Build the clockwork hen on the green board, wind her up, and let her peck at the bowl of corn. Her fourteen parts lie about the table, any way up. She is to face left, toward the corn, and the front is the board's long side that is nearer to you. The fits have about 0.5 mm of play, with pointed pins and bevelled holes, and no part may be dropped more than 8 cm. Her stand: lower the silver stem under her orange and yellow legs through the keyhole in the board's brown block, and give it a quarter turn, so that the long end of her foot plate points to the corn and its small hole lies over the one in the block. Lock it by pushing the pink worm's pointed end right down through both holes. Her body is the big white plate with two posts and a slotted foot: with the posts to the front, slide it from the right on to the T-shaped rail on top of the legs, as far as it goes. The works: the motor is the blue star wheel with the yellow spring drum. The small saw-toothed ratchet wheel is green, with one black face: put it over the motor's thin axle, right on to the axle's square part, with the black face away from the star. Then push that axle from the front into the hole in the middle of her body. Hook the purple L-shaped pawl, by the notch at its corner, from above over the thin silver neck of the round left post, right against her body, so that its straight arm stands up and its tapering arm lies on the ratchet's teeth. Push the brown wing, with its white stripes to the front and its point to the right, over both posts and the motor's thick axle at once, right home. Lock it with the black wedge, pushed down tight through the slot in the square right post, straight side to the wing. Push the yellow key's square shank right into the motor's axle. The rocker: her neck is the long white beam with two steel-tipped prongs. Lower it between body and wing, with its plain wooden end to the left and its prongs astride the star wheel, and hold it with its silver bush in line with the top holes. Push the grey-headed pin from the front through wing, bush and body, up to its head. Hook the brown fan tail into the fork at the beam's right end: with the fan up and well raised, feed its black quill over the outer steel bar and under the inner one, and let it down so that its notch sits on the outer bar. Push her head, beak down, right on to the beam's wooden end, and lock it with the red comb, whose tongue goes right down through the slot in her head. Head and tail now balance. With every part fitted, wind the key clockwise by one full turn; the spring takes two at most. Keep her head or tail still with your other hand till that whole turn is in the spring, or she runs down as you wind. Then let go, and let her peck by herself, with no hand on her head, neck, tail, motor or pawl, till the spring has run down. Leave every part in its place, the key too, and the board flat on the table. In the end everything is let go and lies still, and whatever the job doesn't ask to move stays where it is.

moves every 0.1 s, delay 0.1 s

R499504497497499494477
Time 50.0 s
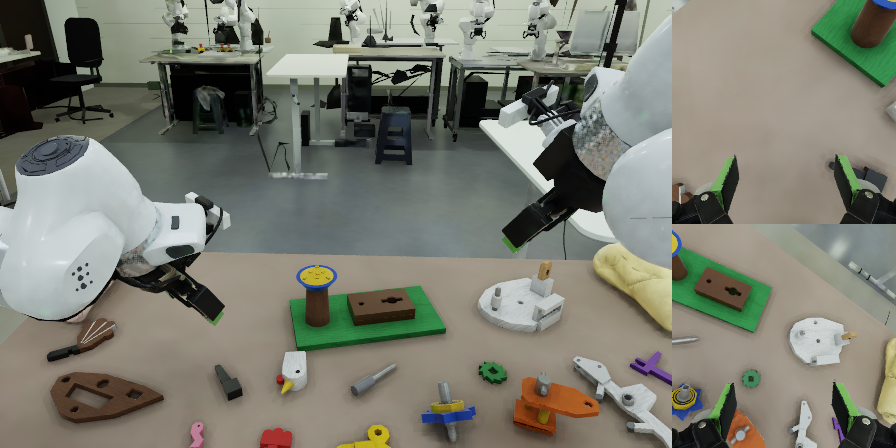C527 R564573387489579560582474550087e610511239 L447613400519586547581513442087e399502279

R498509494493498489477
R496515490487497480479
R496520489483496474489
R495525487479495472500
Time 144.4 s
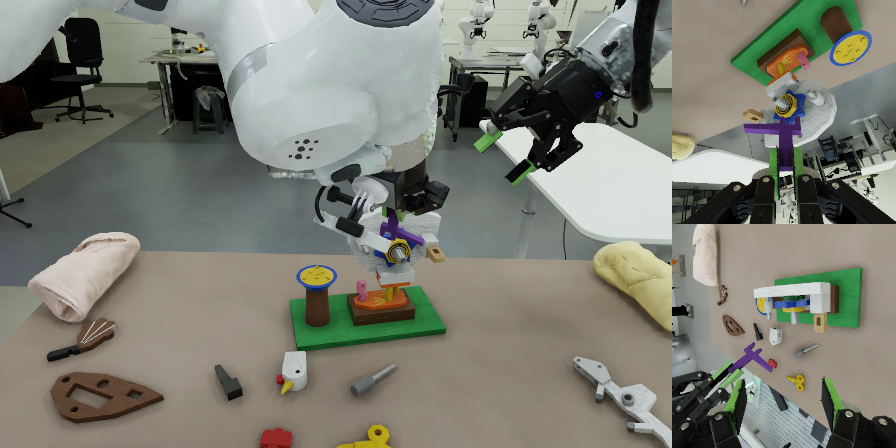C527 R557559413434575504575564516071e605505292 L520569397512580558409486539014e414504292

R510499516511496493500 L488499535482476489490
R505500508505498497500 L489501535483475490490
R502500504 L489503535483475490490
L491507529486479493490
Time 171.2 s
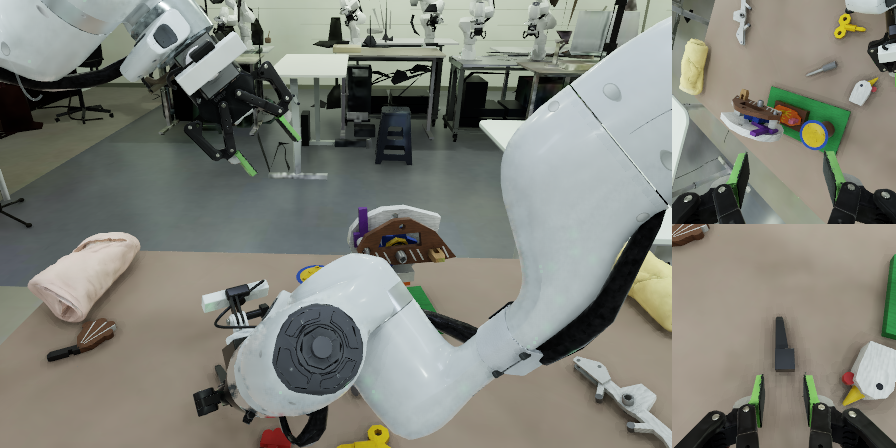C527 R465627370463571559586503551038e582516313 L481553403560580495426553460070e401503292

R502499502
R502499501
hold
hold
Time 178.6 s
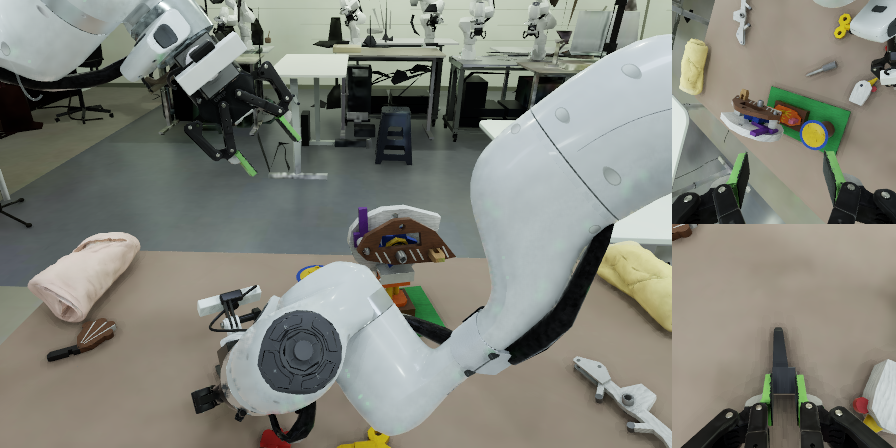C527 R462633376464572560586502550022e579521319 L481553403560580495426553460070e401503292

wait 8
R500487500
R499474500
R500467500
R501472499
R501488499
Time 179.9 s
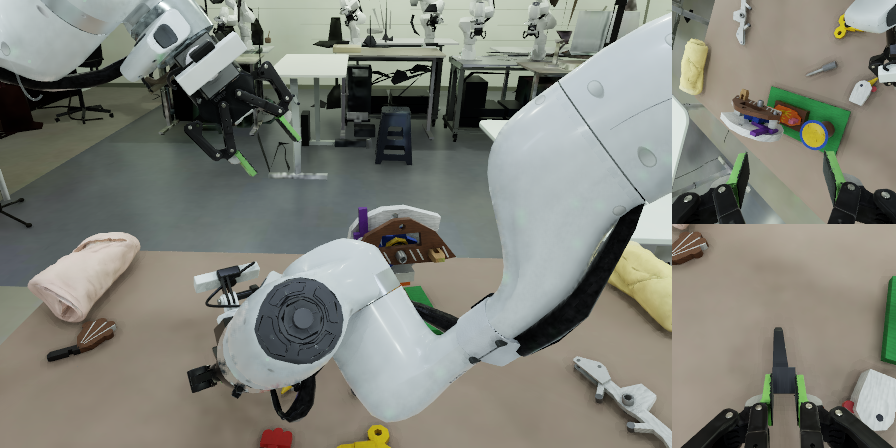C527 R462623376463571560586502550022e581518315 L481553403560580495426553460070e401503292

R500497500
R500502500
hold
R498499501
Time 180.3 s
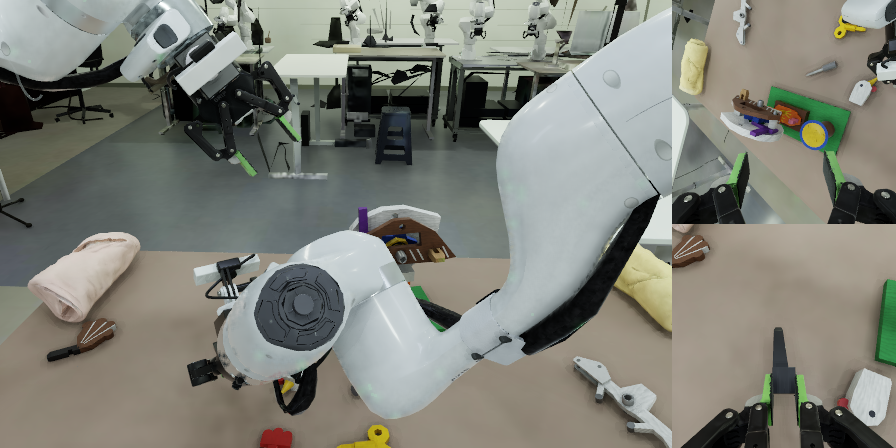C527 R462621376464572560586502550022e582516313 L481553403560580495426553460070e401503292

hold
hold
hold
hold
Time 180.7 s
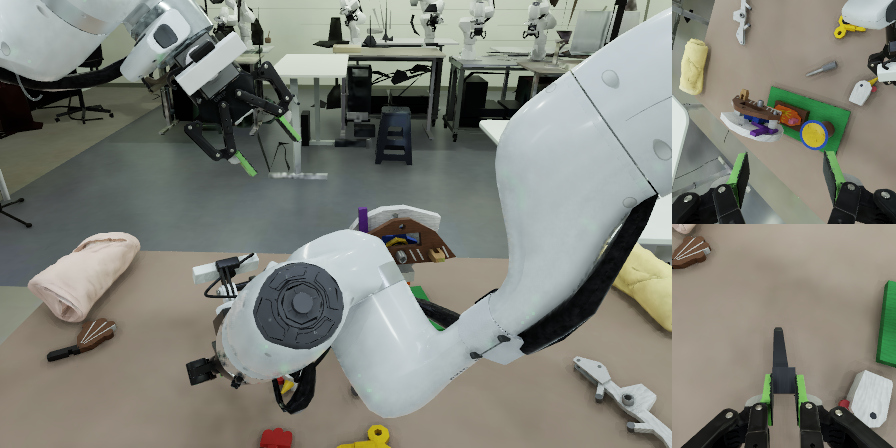C527 R462621376464572560586502550022e582516313 L481553403560580495426553460070e401503293

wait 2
R500488500 L505500508497500496500
R500476500 L511501515495499493500
R507457502498502503490 L519508528492499488500
R513449504495504506490 L526512534490498484500
R522456508491506509490 L526517536489499483500
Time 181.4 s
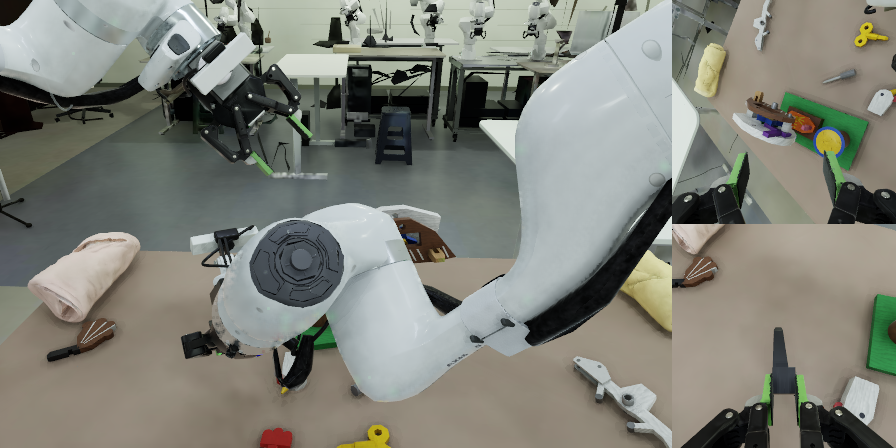C527 R462608377463572559587506548022e584513307 L486555411570571490434558453070e406505301

R524468508489507511490 L525519534489500485500
R522481507490506509490 L518512523492500489500
R518483506492505507490 L511508516495500493500
R513488502493504506490 L504501505498500497500
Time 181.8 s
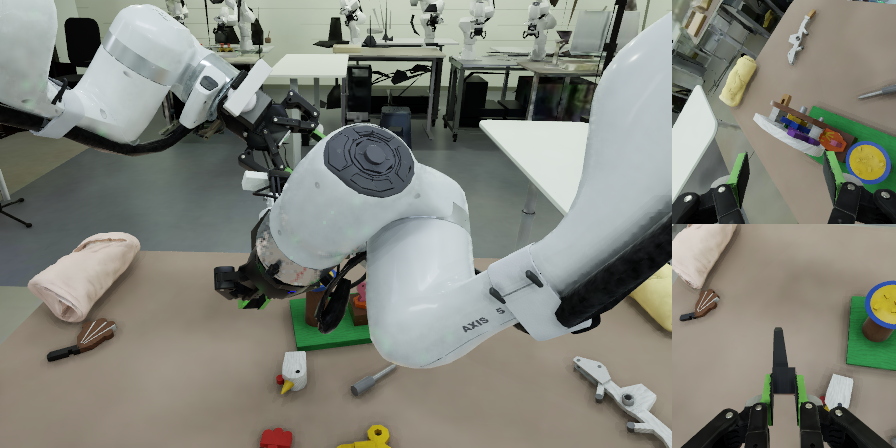C527 R471595381458574553590525537022e590507295 L495563423582554481446562444070e414512318

R512489503494504506490
R512491504495504505490
R511490504495503504490
R512490503495504504490
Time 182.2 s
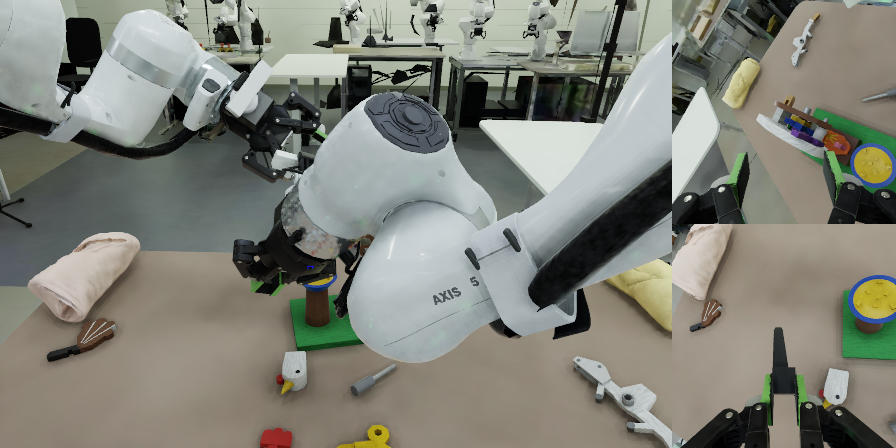C527 R475591383455575549589535529022e590505287 L496563424583553481447563443070e415513319

R513490504494504505490
R517487506492505506490
R520483508490507508490
R528476512485510511490
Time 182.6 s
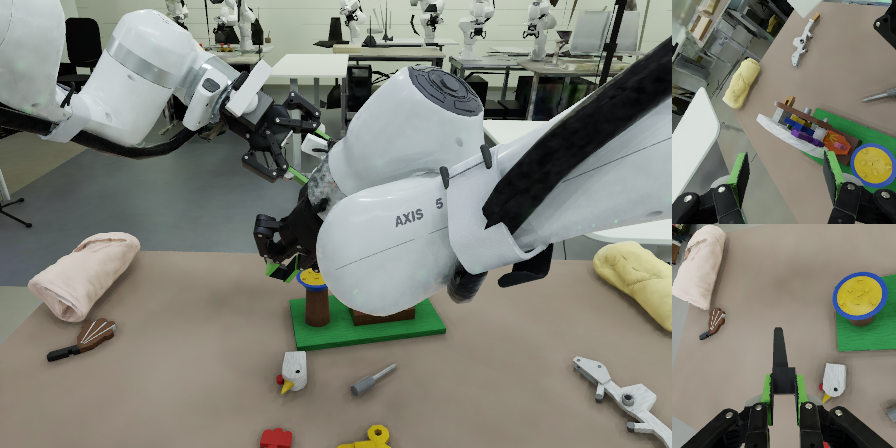C527 R481586386452575544587546517022e590504280 L496563424583553481447563443070e415513319

R533472515481512513490
R540469519477514514490
R542469520474516515490
R544472520473516514490
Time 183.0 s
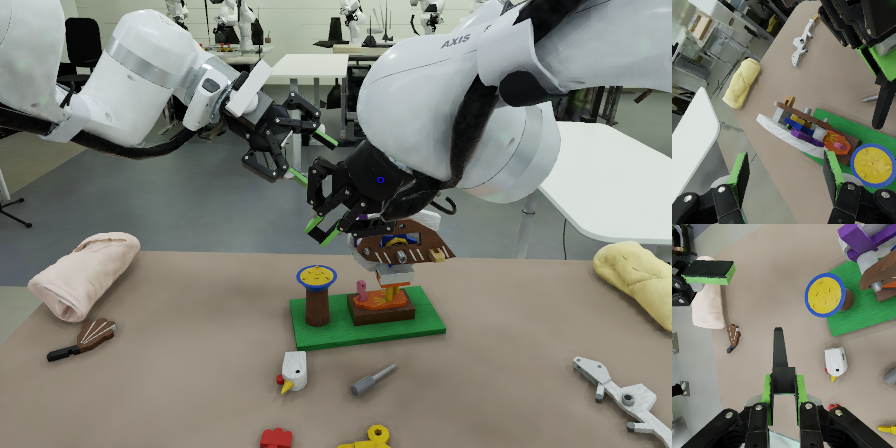C527 R496574393444577532576562483022e593504276 L496563424583553481447563443070e415513319

R544474520472516512490
R543479520471516510490
R542481521471516509490
R543485522471516508490
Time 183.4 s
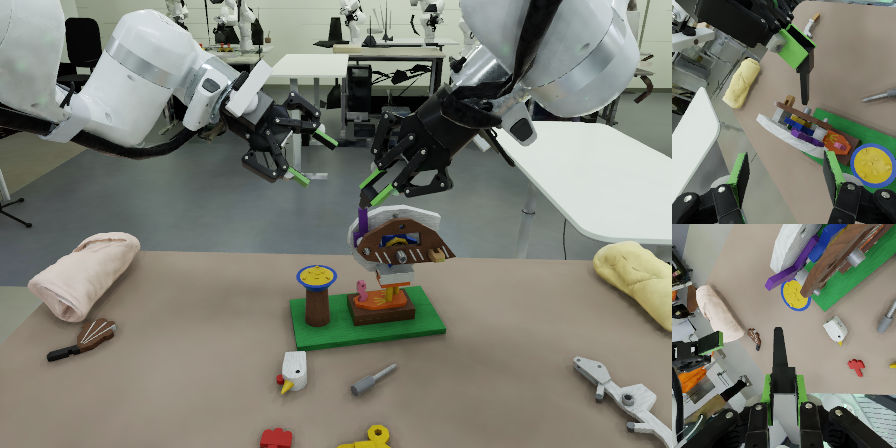C527 R514564401436576515555558440022e597504280 L496563424583553481447563443070e415513319

R543486521470515506490
R542489521470515505490
R543491522469515503490
R539508519472513501490
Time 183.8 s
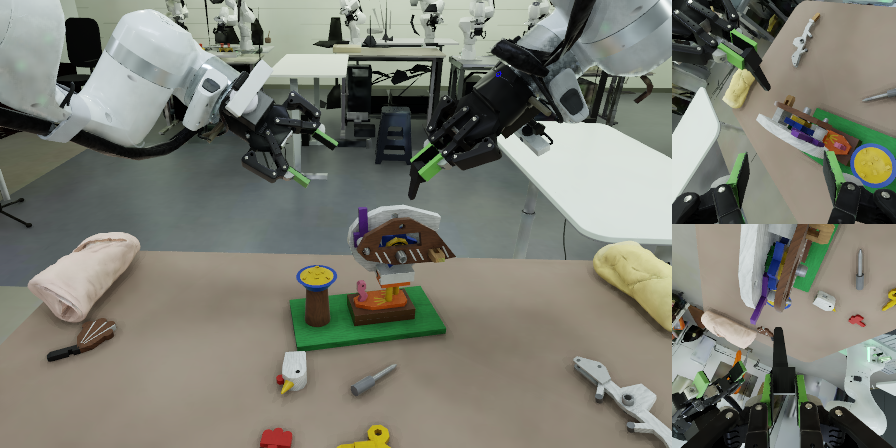C527 R532560410430571497532528409022e601506294 L496563424583553481447563443070e415513319

R534522516475510500490
R517538509487506499490
R505542503497501499490
R498534497
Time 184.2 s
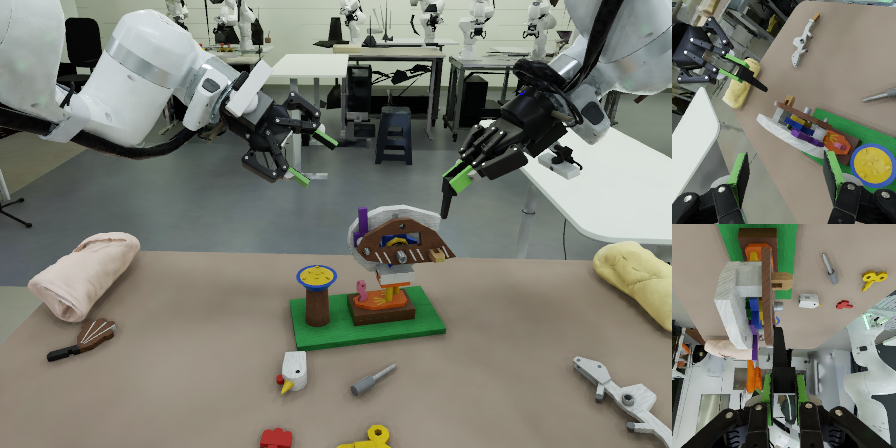C527 R544570416428568486521501402022e606510307 L496563424583553481447563443070e415513319

R500526498
R504511501
R502504501
hold
